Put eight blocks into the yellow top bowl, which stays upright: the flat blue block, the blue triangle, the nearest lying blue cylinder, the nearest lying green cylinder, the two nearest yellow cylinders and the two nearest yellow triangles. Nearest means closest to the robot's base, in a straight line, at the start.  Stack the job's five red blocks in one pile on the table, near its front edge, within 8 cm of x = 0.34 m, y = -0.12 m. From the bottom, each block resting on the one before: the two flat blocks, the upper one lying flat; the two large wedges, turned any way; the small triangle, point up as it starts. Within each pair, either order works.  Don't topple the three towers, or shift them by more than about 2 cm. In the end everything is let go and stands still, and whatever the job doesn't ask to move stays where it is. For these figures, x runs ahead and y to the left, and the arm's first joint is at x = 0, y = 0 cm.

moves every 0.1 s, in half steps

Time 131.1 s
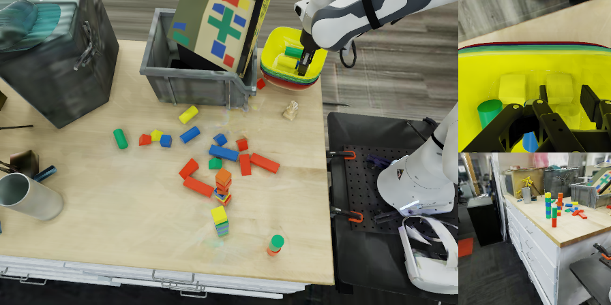C563 R559689422498600500461500408042e626560345

R496408494498504499500
R477394478496510498500
R456392462497516497500
R436416447497520497518
R424442439498520495518
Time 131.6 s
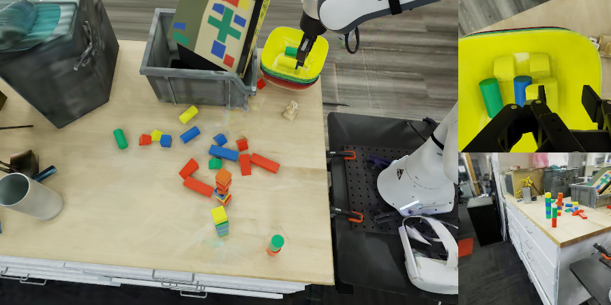C563 R555674418497600500455499411044e634559340

R423464438498520495516
R422482440498522495507
R421492442496522494500
R419498441496524494500
R438502458496518494500
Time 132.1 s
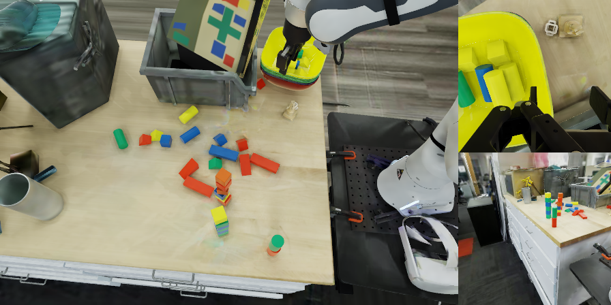C563 R541669405496600502442500418060e633559338

R434508457494518495500
R429514454494522495500
R417516447494524495500
R428514456494520495500
R421516451493520497500
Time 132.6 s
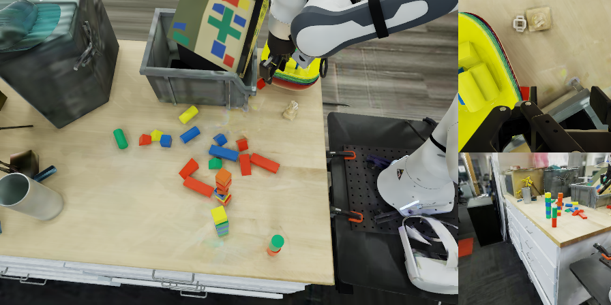C563 R532670398497600503434501425060e629559338

R418518449493522497500
R409520443493526497500
R424518454493520497500
R421520451493520497500
R418522449492522499500
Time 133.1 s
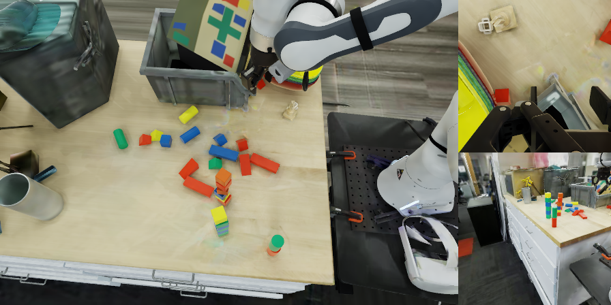C563 R520671389498600503424501435060e622560339

R408524441492524499500
R402530436492524499500
R398536434493524497500
R400540435493524497500
R401552437492524499500
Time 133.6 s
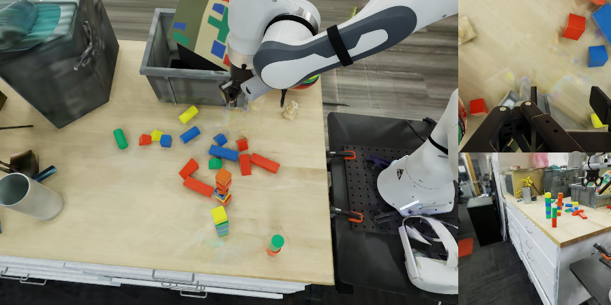C563 R507674378498600503415500447060e613561339

R404560441492524499500
R409564443492522499500
R429554459492516499500
R439556466492512499500
R450556470492512499500
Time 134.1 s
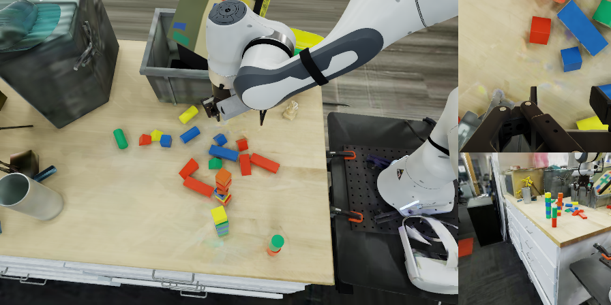C563 R497682371498600504410500456060e603565340

R455556473492510499500
R460554473492510499500
R463546474492508499500
R469540477492506499500
R472538480492504499500
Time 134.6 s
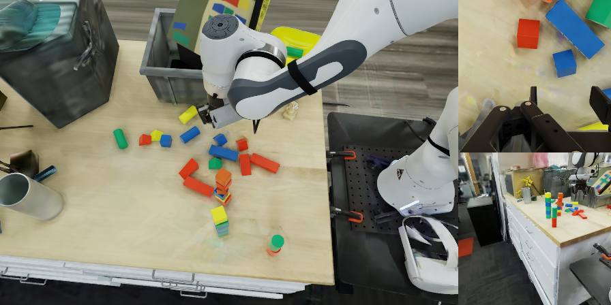C563 R494688370498600503408500460060e598567341

R473536481494504499500
R475538482494504499500
R476538480492504499500
R478538481492504499500
R479532484492502499500
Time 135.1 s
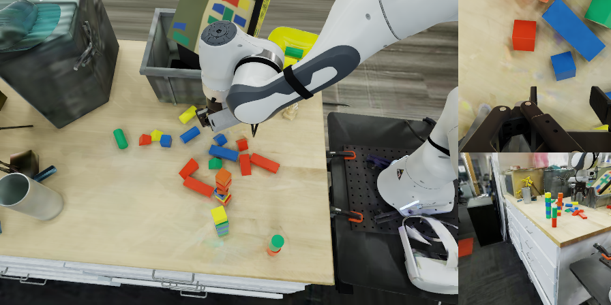C563 R494691369498600503408500462060e596568341

R479526484494502499500
R479522484494502499500
R480518482492502499500
R481518483493502497500
R481518483493502497500
R481518483493502497500
R483520484493502497500
R483520484493502497500
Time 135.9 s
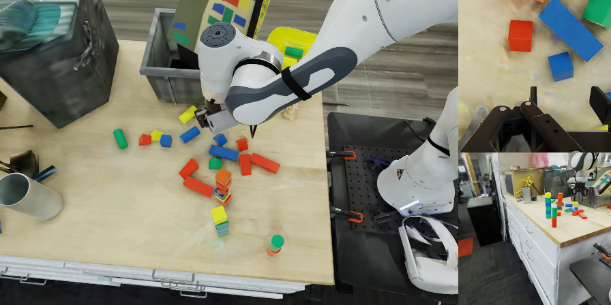C563 R493692369498600503407499462060e595569341

R486518487495502498500
R488514488495502498500
R490512489495500498500
R490510489
R491510487
R491510487495500498500
R492510488495500498500
R492510488495500498500
R492512490495500498500
R492512490495500498500
R492510490495500498500
R492510490495500498500
R492510490495500498500
R492510488495500498500
R492512488495500498500
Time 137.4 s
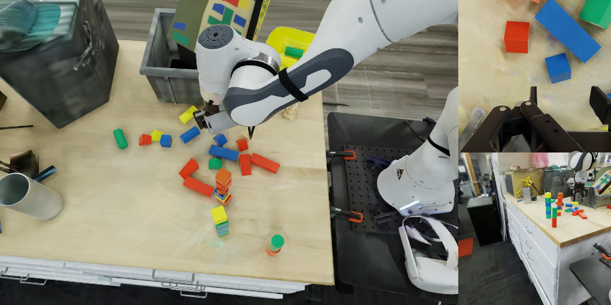C563 R492693368498600503407499462060e594569341

R493510490
R494508493
R494506493
R496506494
R497516492
